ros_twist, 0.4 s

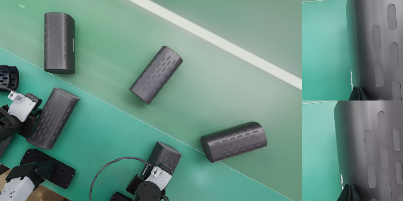R 190 -149 102, 41 3 -91, -8 -99 -7, 0. L 190 282 95, 40 2 -92, -8 -100 -6, 0. Camera 375 -45 715, 4 0 -100, 46 -89 2

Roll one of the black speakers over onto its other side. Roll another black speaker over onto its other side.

right_twist: {linear: {x: 0.000, y: -0.130, z: 0.081}, angular: {x: -0.01, y: 0.00, z: -0.03}}
right_gripper: {position: 0.000}
left_twist: {linear: {x: 0.004, y: -0.137, z: 0.077}, angular: {x: 0.01, y: -0.02, z: 0.01}}
left_gripper: {position: 0.000}
